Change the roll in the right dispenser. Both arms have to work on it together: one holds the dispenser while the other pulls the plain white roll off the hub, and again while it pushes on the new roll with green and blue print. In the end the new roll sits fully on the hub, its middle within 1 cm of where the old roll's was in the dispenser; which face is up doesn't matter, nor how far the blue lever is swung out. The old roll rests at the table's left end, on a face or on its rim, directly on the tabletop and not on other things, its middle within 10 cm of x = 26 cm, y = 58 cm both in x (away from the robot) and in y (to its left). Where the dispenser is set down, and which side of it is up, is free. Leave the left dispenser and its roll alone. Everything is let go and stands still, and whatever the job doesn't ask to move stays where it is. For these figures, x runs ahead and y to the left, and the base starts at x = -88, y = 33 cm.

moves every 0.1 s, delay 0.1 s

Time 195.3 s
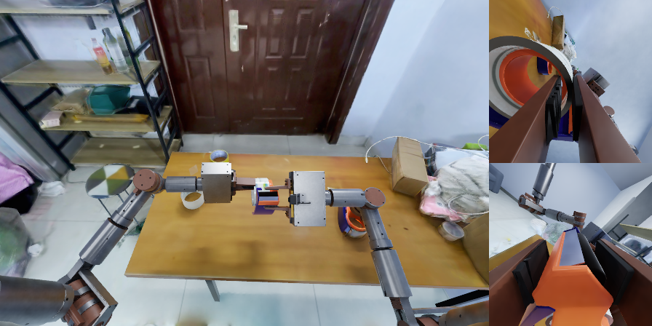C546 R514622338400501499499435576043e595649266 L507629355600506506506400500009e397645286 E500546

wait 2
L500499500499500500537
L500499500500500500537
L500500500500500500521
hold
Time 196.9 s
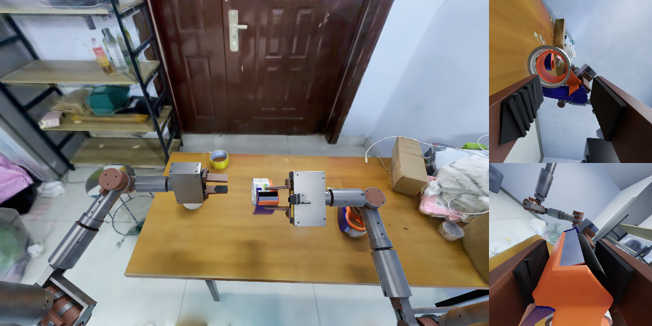C546 R514622338400501499499435576043e595649266 L482627354600506506506400501045e381645282 E500546

L477499500
L487499500
L494500500
hold
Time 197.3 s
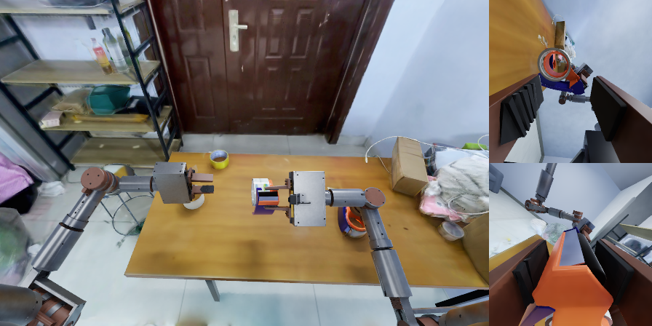C546 R514622338400501499499435576043e595649266 L475627354600506506506400501045e375645281 E500546

hold
hold
R505502503496500500490
R511505506493501500490
R523511513486501499490
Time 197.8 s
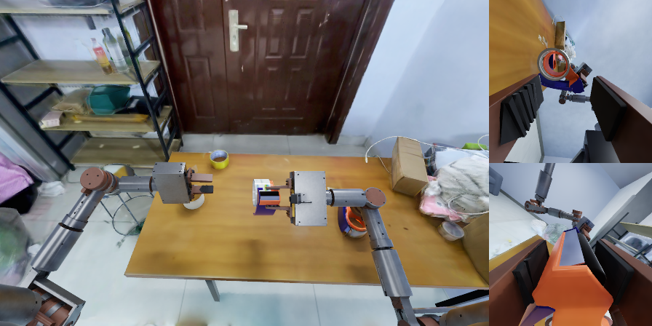C546 R515623339400501500499438579043e596649267 L475627354600506506506400501045e375645281 E500546

R533517518479501498490
R537520521477501497490
R539519523477501497490
R539519523478501498490
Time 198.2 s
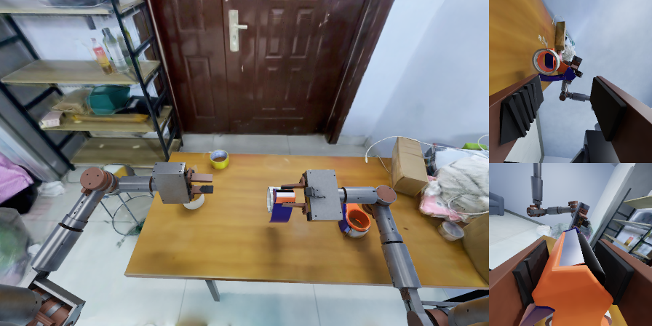C546 R531632347400504500499470595043e605649272 L475627354600506506506400501045e375645281 E500546

R538519522478501498490
R530518517482501498490
R523517513486501498490
R509517507492500497490
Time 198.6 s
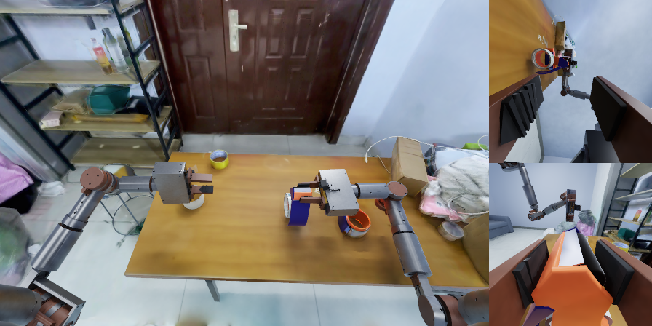C546 R544639354400506500500495600043e612648277 L475627354600506506506400501045e375645281 E500546

R497516502499500495490
R487509500500500490490
R481501500500500484490
R475500500500500480490
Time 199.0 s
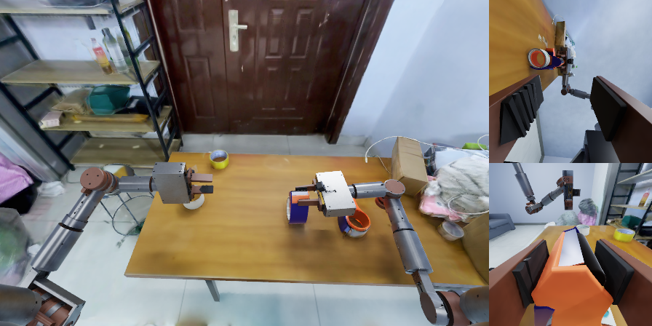C546 R540645355402522499499500600043e613646281 L475627354600506506506400501045e375645281 E500546

R471502500500500477490
R470505500501499476490
R470507500501499476490
R471509501501500476490
